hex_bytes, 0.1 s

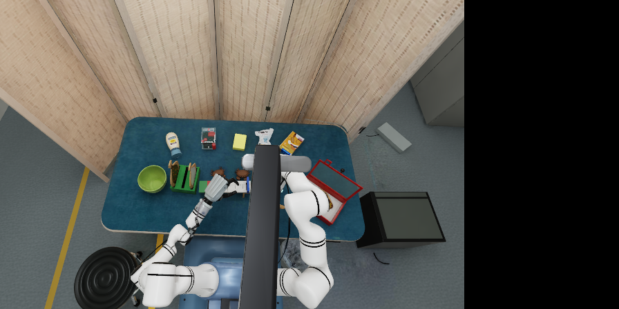R 163 1062 316, 28 76 59, -17 65 -74, 5, tips -29 90 130, -33 110 128, -30 80 72, -46 84 67, -64 89 60. L 36 1051 362, 95 29 -5, 24 -64 73, 25, tips 34 80 133, 39 121 132, 32 81 71, 49 85 65, 66 90 57. Camera 1297, 1 89 45, 100 -2 0

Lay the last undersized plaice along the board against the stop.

7327927F57F881E82CFFF8008008008008008008008008008008008008008008007E981C82D7FA805809B0A800800800800800800800800800800800800800800800
